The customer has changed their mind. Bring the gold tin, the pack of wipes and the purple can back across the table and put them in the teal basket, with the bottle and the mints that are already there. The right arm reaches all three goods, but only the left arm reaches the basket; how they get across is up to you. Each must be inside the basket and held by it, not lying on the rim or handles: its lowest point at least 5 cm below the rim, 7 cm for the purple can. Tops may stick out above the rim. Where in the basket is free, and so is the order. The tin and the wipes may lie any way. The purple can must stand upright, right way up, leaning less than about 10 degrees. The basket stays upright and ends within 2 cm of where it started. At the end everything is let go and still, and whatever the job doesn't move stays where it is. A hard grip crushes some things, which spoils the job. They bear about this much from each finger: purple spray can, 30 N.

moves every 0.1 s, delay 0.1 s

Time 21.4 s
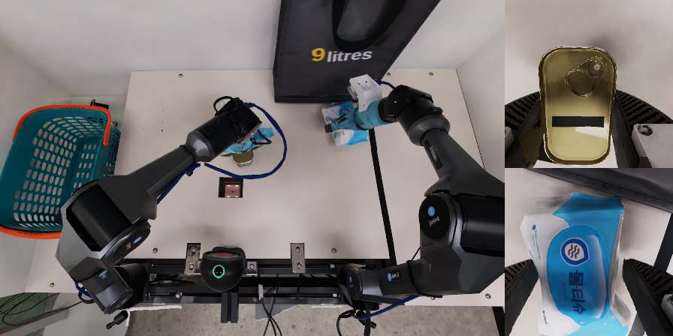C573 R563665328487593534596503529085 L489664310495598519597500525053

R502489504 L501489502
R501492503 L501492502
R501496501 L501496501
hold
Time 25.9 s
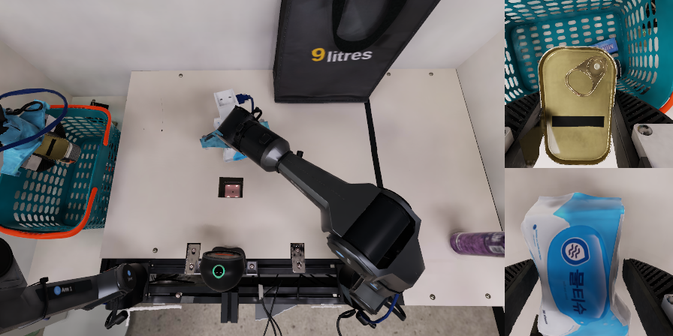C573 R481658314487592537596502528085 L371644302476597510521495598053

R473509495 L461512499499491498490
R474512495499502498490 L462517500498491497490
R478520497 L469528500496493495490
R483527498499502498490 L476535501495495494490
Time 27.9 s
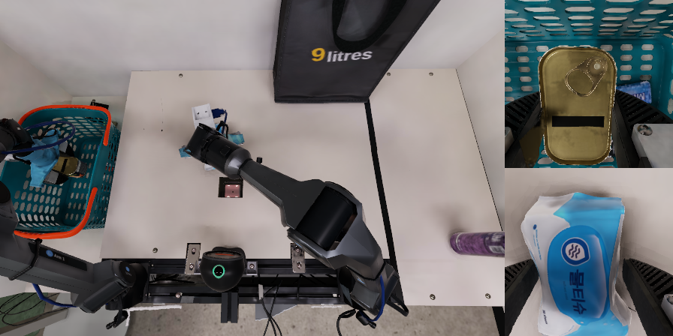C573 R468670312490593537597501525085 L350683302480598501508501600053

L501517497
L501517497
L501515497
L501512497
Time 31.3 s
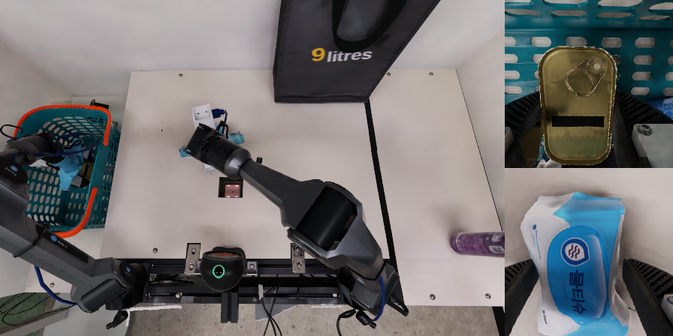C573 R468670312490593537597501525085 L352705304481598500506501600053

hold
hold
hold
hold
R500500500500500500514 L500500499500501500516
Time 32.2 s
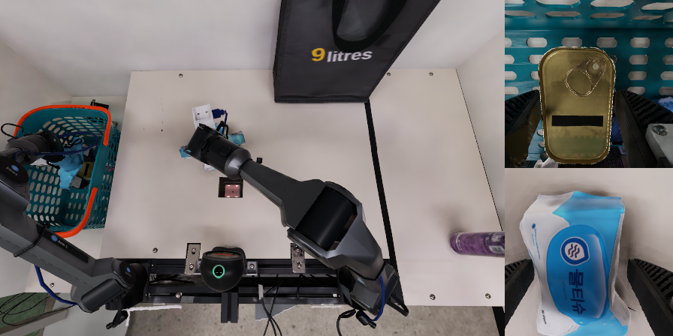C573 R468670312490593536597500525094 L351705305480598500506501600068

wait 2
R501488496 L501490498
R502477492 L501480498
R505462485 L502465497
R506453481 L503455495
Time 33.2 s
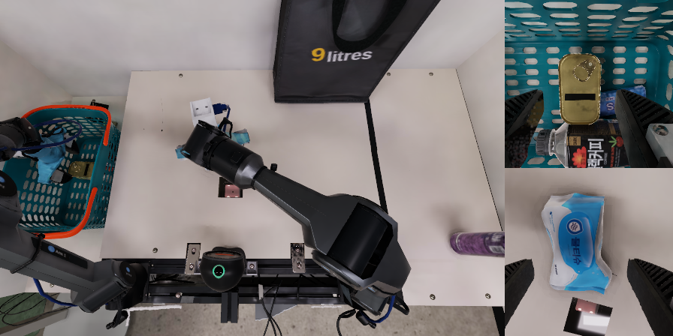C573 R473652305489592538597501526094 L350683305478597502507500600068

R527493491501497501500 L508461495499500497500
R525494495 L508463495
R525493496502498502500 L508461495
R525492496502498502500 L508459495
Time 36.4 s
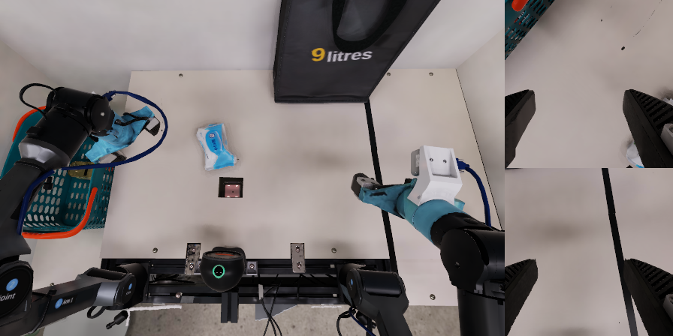C573 R566629276506582557599502486087 L423650308487597519574497567084

R535495479502520500500 L538505500499513500500
R534496478502521500500 L538505501499513500500
R532498476502521499500 L538505502500513500511
R531499474502522499500 L539504503500513500510
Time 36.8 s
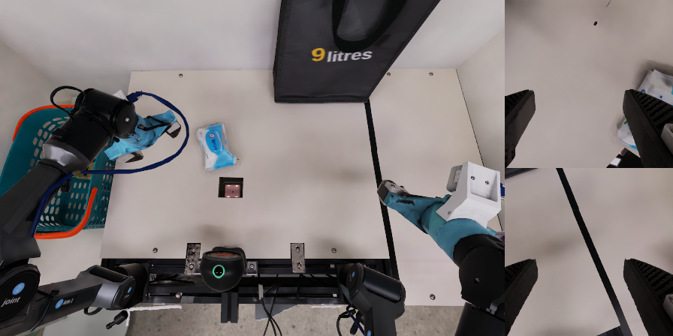C573 R580627268523580555591502459087 L437650309490597521584497554088

R528500472502523499500 L540504503500512500507
R525501470502523499500 L540504503500512500500
R522503469502523499500 L540504502500512500500
R519504469502522499500 L538504502500512500500
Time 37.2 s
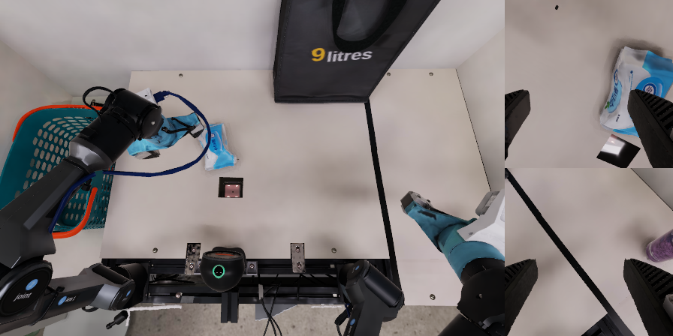C573 R588626259538578549578501438087 L448650310493597523590496544094

R511503481502514500500 L527504502500508500500
R508503483502512500500 L524504502499507500500
R507503484502512499500 L523504501499506500500
R507504484502512499500 L523504501499506500500
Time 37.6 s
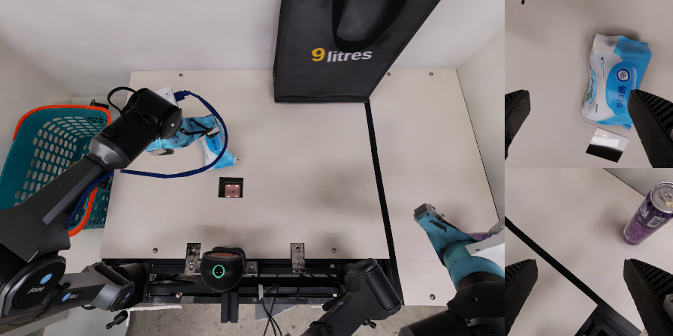C573 R593628250550577540562501422087 L458650311496597525594495534094

R505503489501508500500 L518504499499505501500
R504502491501507500500 L515504498499504501500
R504502493501506500500 L513504498498504501500
R503502493502506500500 L511504499498503501500
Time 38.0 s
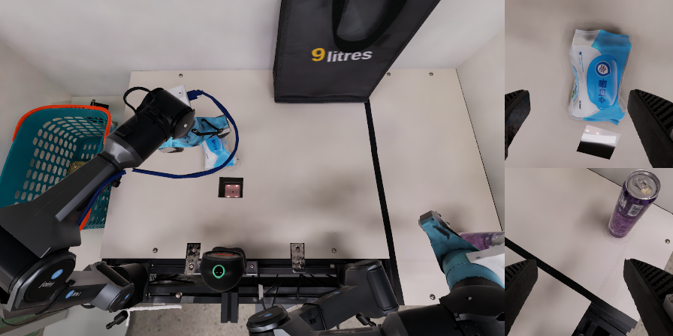C573 R595629247554577535554500416087 L464650311497597526595495530094

R503502494502505500500 L510505499498503501500
R503501494502505500500 L509505497498503501500
R503501493502505500500 L509505497498503501500
R504501493502505500500 L509505497498503501500
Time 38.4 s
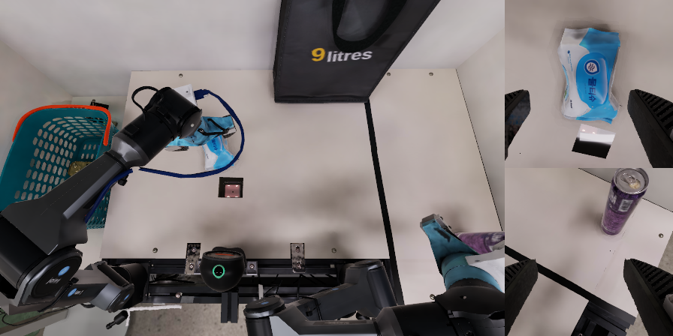C573 R595629245556576532549500413087 L467651312498597526596495527094

R504501494501504500500 L506504497
R504500496 L504504497
R504499498 L502504497
R504499499 L501505497
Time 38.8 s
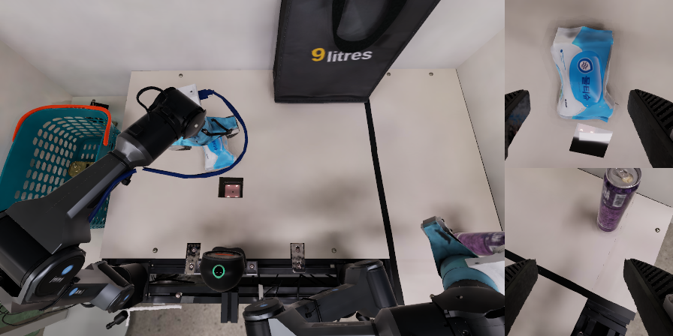C573 R595630243557577529545501411087 L468650312499596526597494525094

R504499500 L501505497
R503499500 L501505497
R502499500 L501504497
L501502498
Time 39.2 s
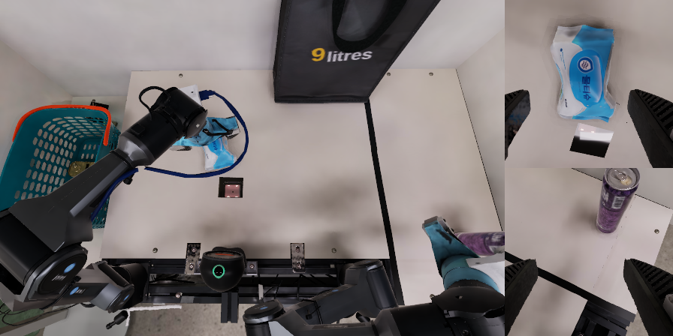C573 R596630243558576530545501411087 L468651312498597525597496525094

hold
hold
hold
R509500500499503501500
R519500500499505503500
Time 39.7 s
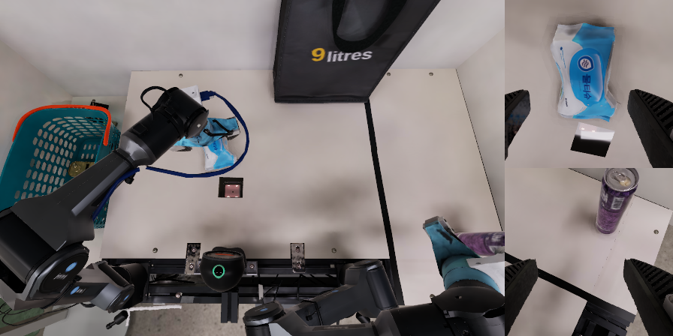C573 R596629243558576530545501411087 L468652311498597525597496525094

R529499499498508504500
R535497499498510504500
R538495499498510503500
R538495499498508503500
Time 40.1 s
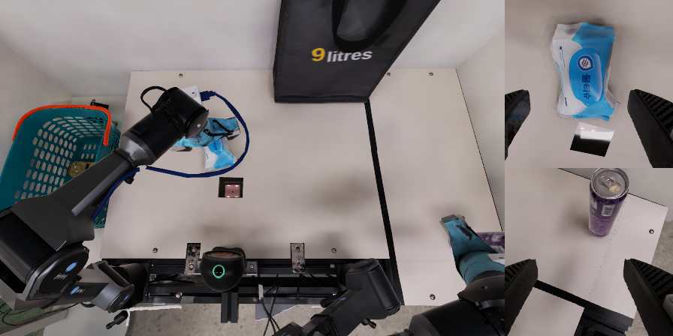C573 R606630243556580523536501407087 L469652311498597524597496525094

R527495499499505502500
R524495499499504502500
R522496499499503502500
R523496500499503502500
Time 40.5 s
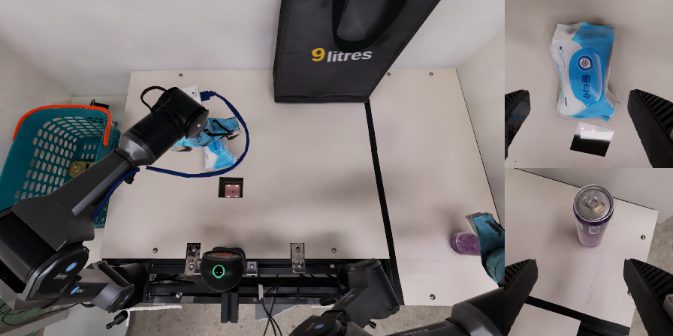C573 R613630243555582518531501405087 L469652311498597524597496525094

R518497500
R515497501
R513497500500501501500
R513497500
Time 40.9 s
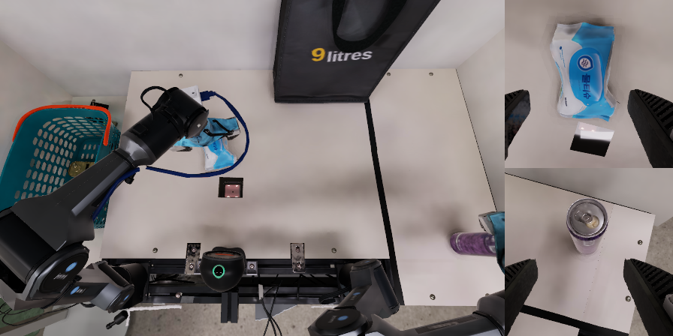C573 R618629243554583516528500404087 L469652311498597524597496525094

R512497501500501501500
R511497501
R511497502500501501500
R510497501
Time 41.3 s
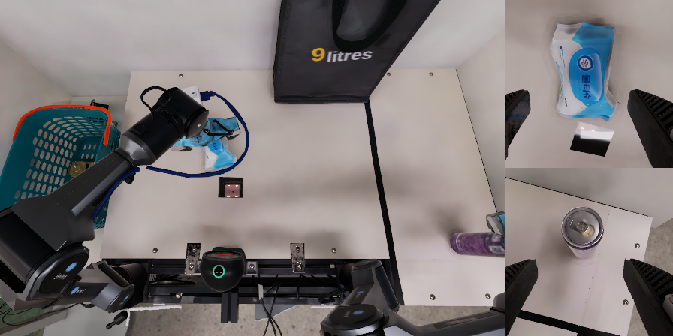C573 R622629243552584515527500404087 L469652311498597524597496525094

R507497501
R504497501
R503497501
R503497501
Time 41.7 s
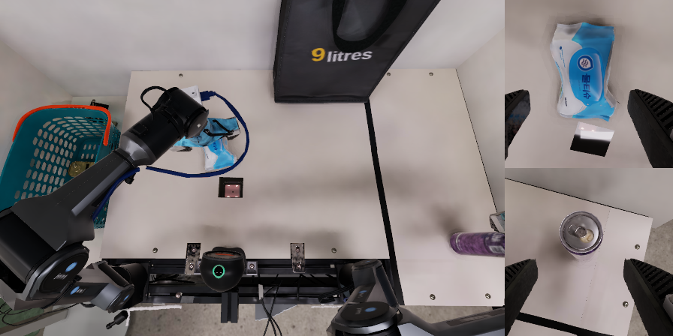C573 R623630243551585514527500404087 L469652311498597524597496525094

R502498501
R502498501
hold
hold
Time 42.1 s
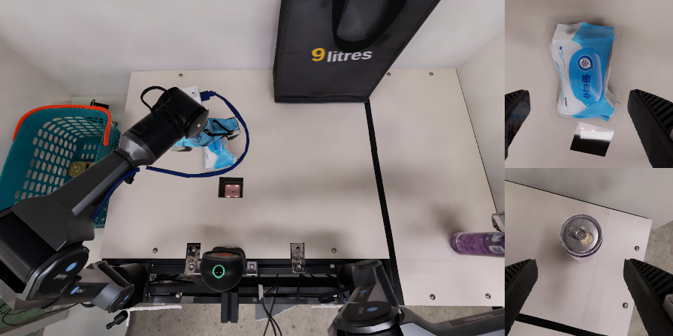C573 R624629243552584514527500404087 L469652311498597524597496525094

hold
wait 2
R504510502 L502508503497500502500
R509519504 L505515507494500504500
R514528505 L504525508494500503500
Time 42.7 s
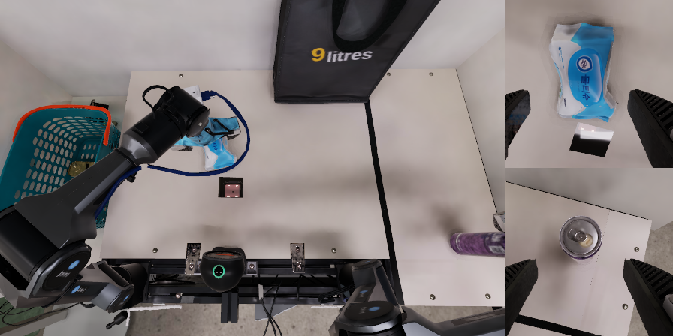C573 R625630243552584514527500404087 L469653312497597523597497525094

R517533506 L501531506496500502500
R518534507 L499532506
R519533507 L498531507
R516528506 L497528507
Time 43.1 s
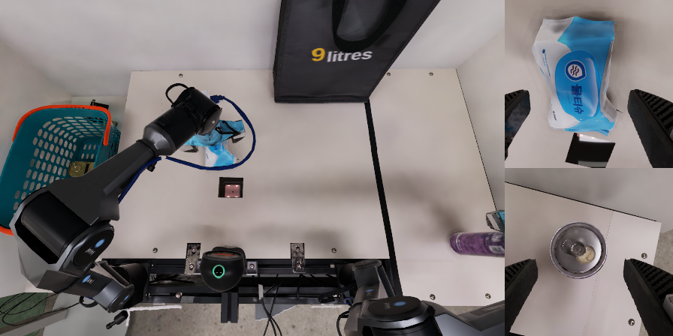C573 R631640245551585514526500403087 L471662313495598518597501524094

R514524505 L496524506
R510518504 L496518506
R507514503 L496514505
R503509502500499500493 L496509504
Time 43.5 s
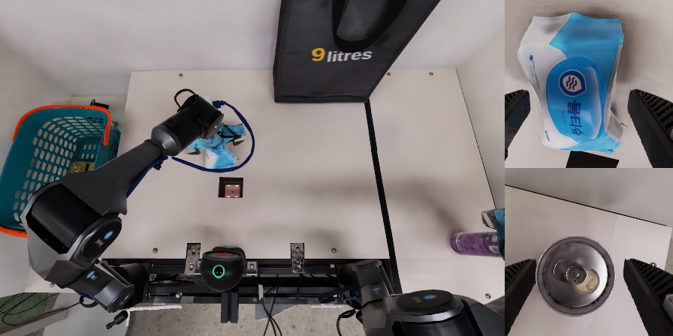C573 R635647246551585514526501403087 L471668314495598518597501523095

R500506501500499500493 L496506503
R498504501500499500486 L496504503501499500493
R498504501499499500486 L496504503501499500493
R498503501499499500486 L496504503501499500486
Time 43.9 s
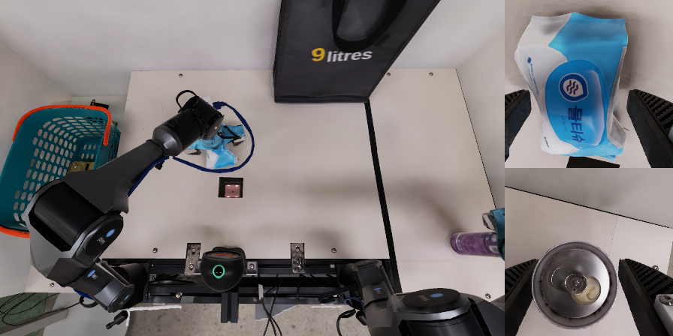C573 R636648246552584514526501403073 L471670314495598518597501523092

R498503501499499500486 L497503502501499500486
R498495500499499500486 L497495502500499501486
R498485500500499500486 L497486501500499501486
R499476500500499500486 L497477500500500501486
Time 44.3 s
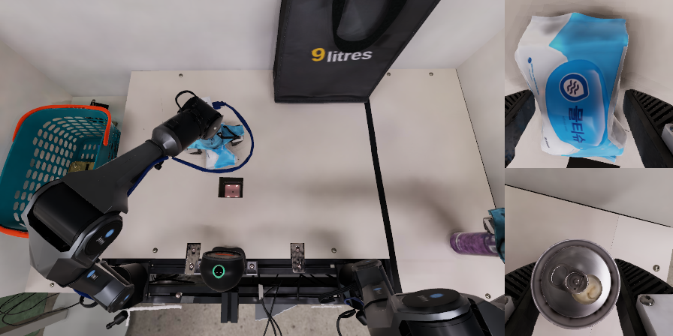C573 R636648247551585514526501403057 L470670315495598519597500524085

R499468500500499499493 L498469501500500500493
R500473500500500499493 L499472501501500500493
R499483500500500499493 L501477502502500499493
R498491499 L502484501
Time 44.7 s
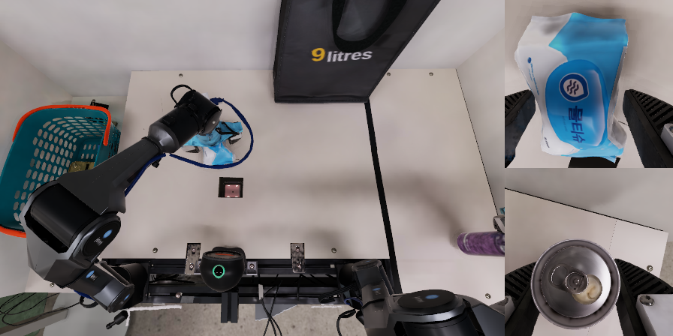C573 R636642247550585514527500404057 L469666315494598517597502525084

R498493500 L502487501
R499493500 L502487501
R499493500 L502487501
R500494500 L502488501
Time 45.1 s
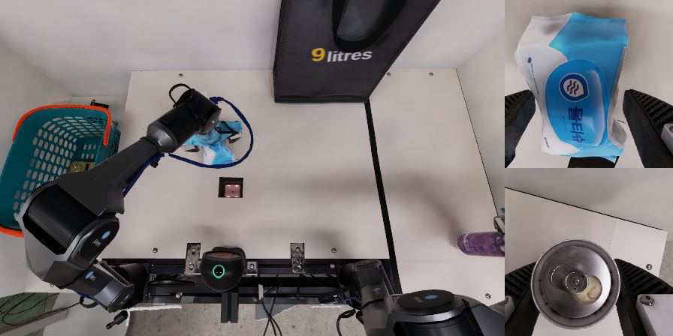C573 R635641247550585514527500404057 L469664315494598518597501525084

R500495500 L502492500
R500497500 L501497500
hold
hold
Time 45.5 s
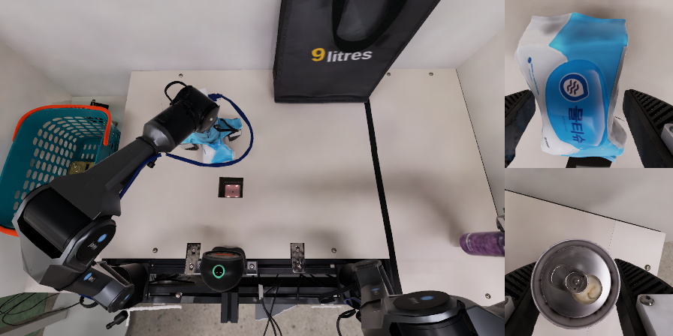C573 R635640247551585515527500404057 L469662315495598519597501525084

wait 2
R489501505500497500490 L491499498500502500490
R478501510500493500490 L482497495500504500490
R467503514500489501490 L473496492500506501490
R460506516499487502490 L468496492500506500490
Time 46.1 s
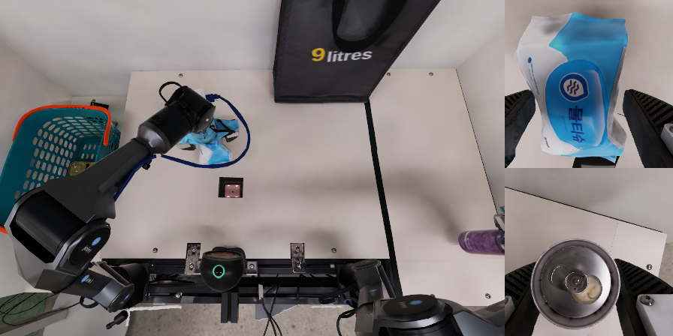C573 R632639248552584517530500405057 L466661314495598519598501522084

R457506517499484502490 L466496491500506500490
R456506517499483502490 L466496491500506500490
R456506517499482502490 L467496491500506500490
R456506517499481502490 L467497491500505499490
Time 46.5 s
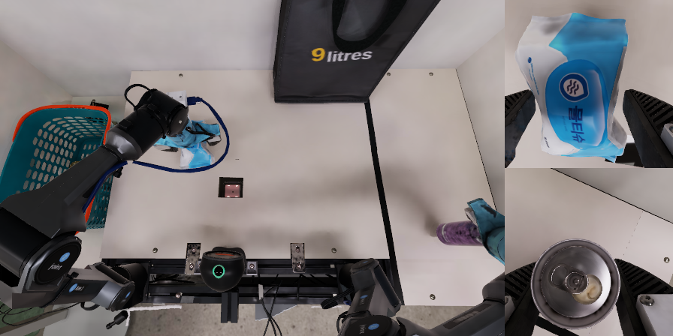C573 R619639253548584525546500411057 L455658311495598519599502515084

R456506518499480502490 L467497491500505499490
R456506518499479502490 L467497491500505499490
R456506517499478502490 L467497491500505499490
R456506517499476502490 L467497491500504499490
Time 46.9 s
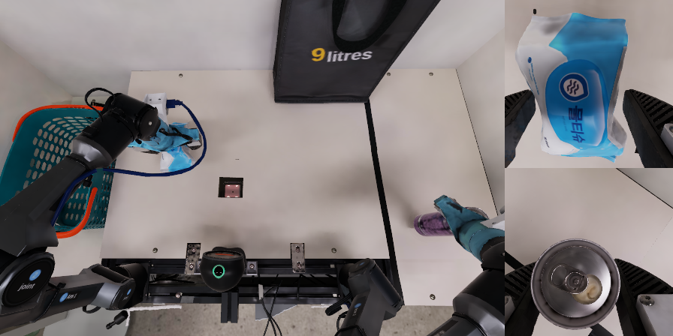C573 R605639259541584535564500423057 L444656308496598519600502510084

R456506517499475501490 L467497491500504499490
R457506517499474501490 L468497491500503500490
R458506516499474501490 L468497490500503500490
R459505515499474502490 L468497489
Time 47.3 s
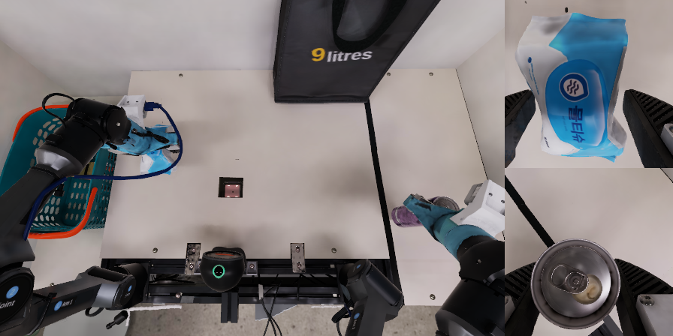C573 R590639265529584546585500447057 L431653305497598519600502505084

R460505514499474502490 L467498489499502499490
R460505514499474501490 L467498488499502499490
R460505514499474501490 L467499487
R460505514499474501490 L467499487499502500490
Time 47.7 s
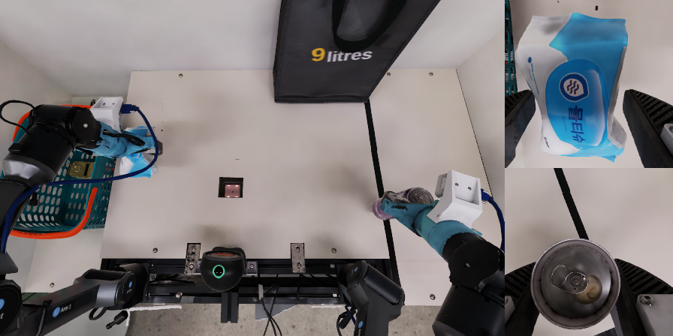C573 R579639268516584551595501469057 L421651303498598520600501504084

R460504514499474501490 L467500487
R460504514498474501490 L468500487
R459503515499475501490 L468500487
R459502517499475501490 L468500487
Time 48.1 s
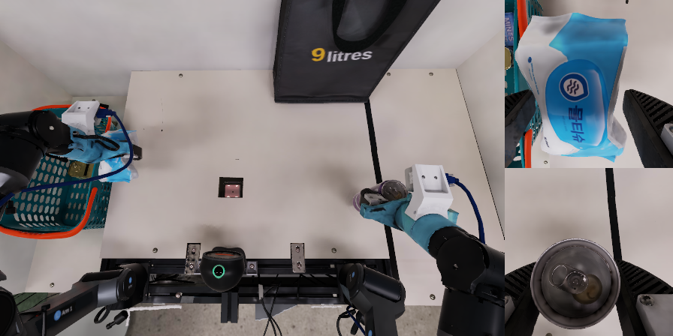C573 R565639272499584554600500502057 L408649299498598520600502502084

R459501519500476501490 L468500487498501499490
R459501519500476500490 L469500488
R458501519500477500490 L469500489
R457501517500478500490 L468498491
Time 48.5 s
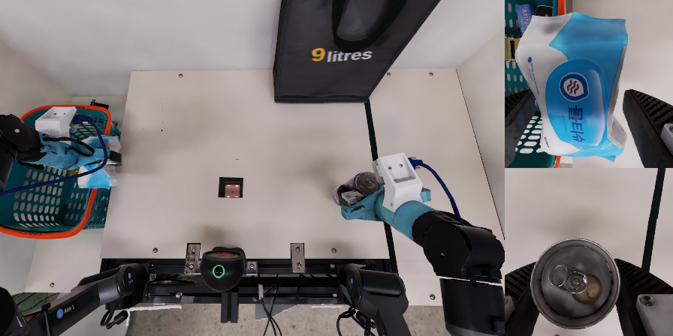C573 R553639276485585551597501526057 L398649295498598519600502502084

R457500516500480500490 L468498492
R457500515501481500490 L468499492
R457501514500483501490 L468501492499501498490
R457501513500485500490 L468501492
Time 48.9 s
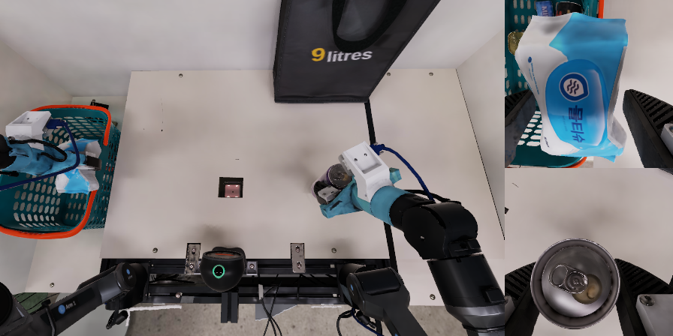C573 R539638279473584547587501548057 L387647292498598520600502501084

R457501511500486500490 L468501492499502498490
R456502510500487500490 L468501492
R457502509501488500490 L468501492500503499490
R457501508501489500490 L468502492
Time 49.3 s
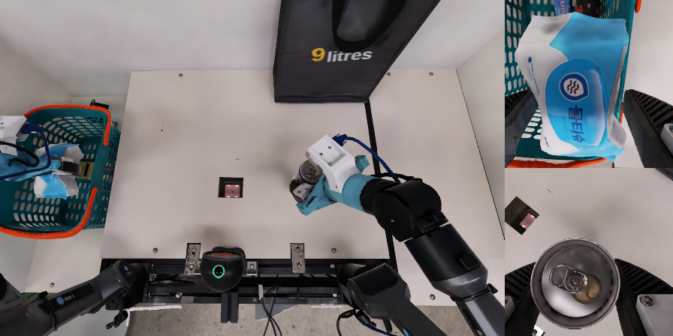C573 R525639281465585540578503563057 L376647289498598519600502500084

R456501507500489500490 L469505492500503499490
R456502507500490499490 L469508492500503498490
R456502507500491499490 L472516492500503498490
R456502506501492500490 L474521492500503497490
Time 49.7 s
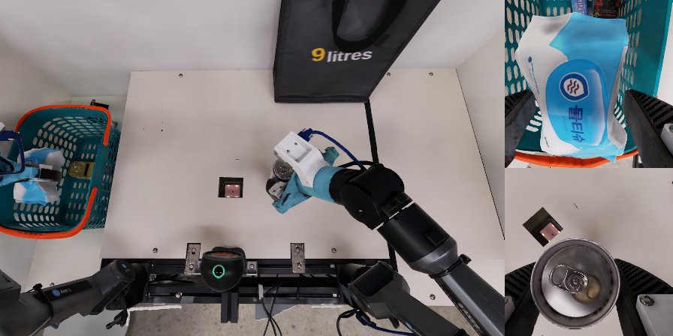C573 R511638282460585535569503572057 L365647285498598519600503496084

R456502506501492500490 L480528494500502498490
R456502506501493500490 L484533496
R456503506501493499490 L490537498
R456503506501494499490 L495541497
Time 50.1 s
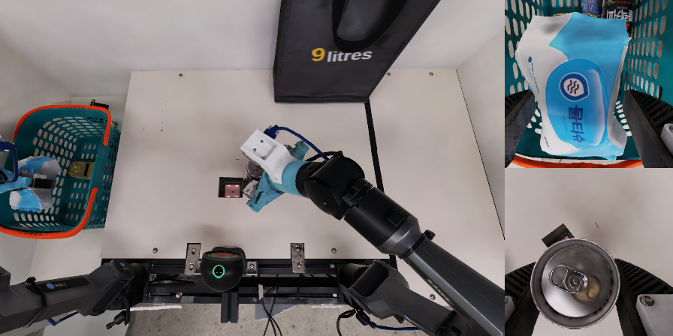C573 R497638283457585531562503578057 L358655282499598519600502493084

R455503506500494500490 L498542497
R455502506500495500490 L499542497
R455502505501495500490 L499542498
R455503504501496500490 L500542497
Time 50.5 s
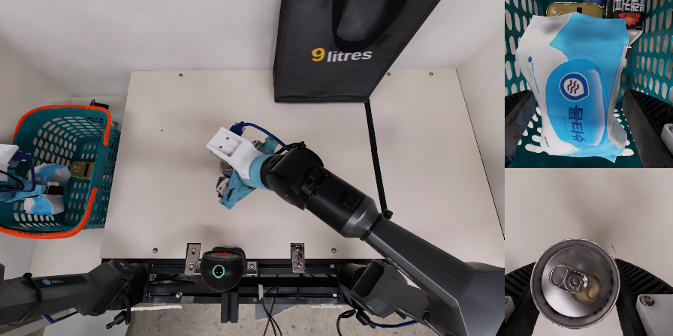C573 R483637284454584528556503583057 L357667281500598519600502493084

R456504504500496499490 L500542497
R456504504500496499490 L500542496
R457504504500496499490 L500542496
R458505503500497498490 L500542496
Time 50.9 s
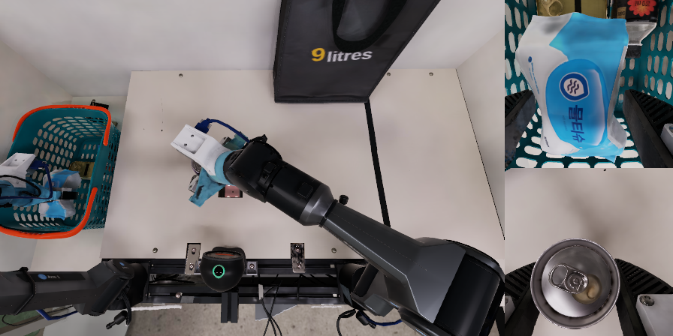C573 R468637285452584526552503585057 L356679280500598519600501492084

R458506503500497498490 L501542496
R458506502500498498490 L502542497
R458506502500498498490 L502540497
R459506502500498498490 L502538496
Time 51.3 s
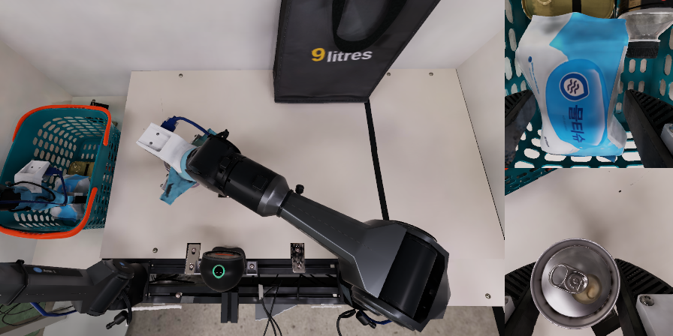C573 R453636286451584525549503587057 L356691280500598520600501492084

R473507502 L503527496
R478513502 L503522496
R481517502 L504519496
R480519503500499498490 L504519496
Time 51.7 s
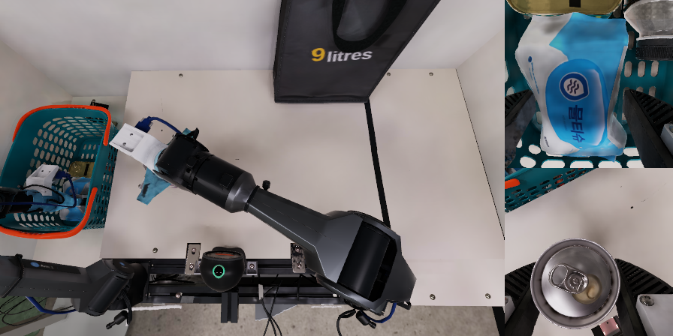C573 R443637286451584524548502588057 L355698280500598520600502492084

R486516502 L505515496
R492517501 L505513495499498498490
R496517501 L505512495499498498490
R496517501 L505512495499498498490
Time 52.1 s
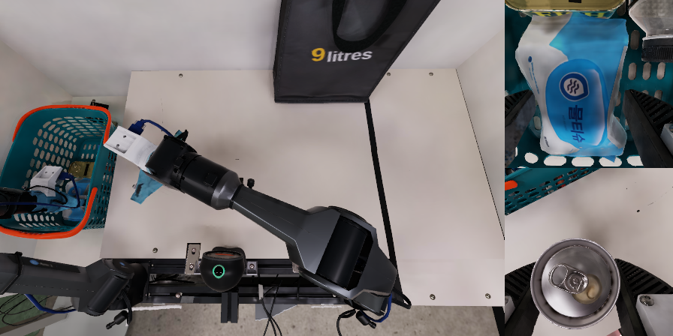C573 R439641287452584524547502588057 L355701280500598520600502492084

R496518501 L505512495
R497518501 L505511496
R497518500 L506510495
R497517501 L506510495
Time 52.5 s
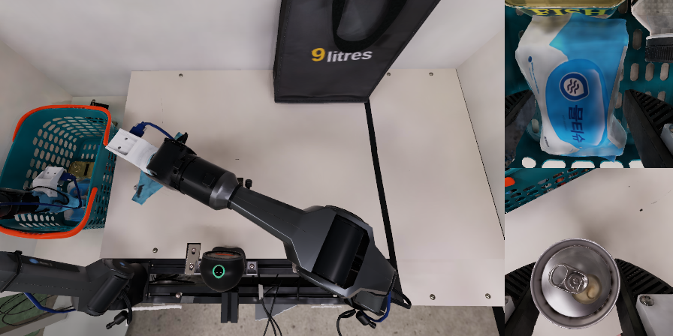C573 R438644287452584523547502588057 L355703280500598520600502492084

R497516501 L506510495
R498513501 L506509495
R499511501 L506508495499499498490
R499509501 L506507495499499498490
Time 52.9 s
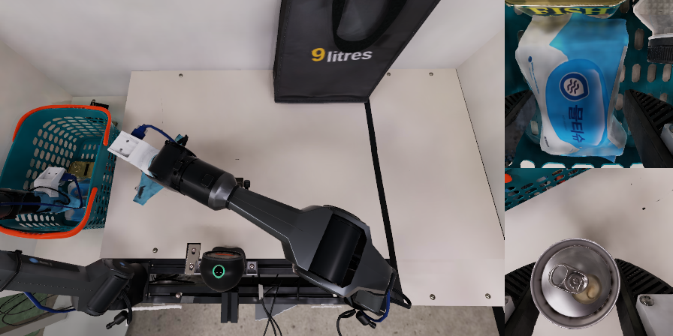C573 R438646287452584523547502588057 L355704280500598521600502492084

R500508501 L506506495499498498490
R500508501 L506506495499498498490
R499508501 L505505496499498498490
R499507500 L503504497
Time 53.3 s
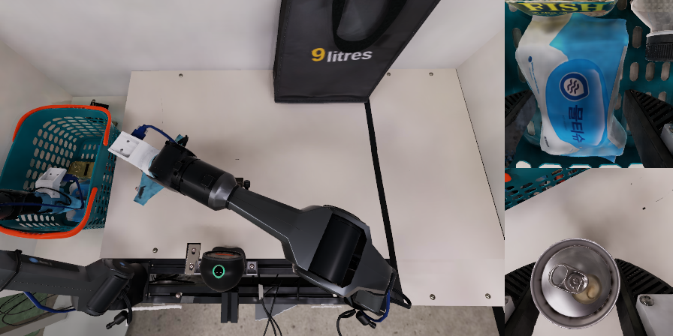C573 R438647287452584524547502588057 L356704279500598520600501492084

R500505500 L501502499
R500502500
hold
hold
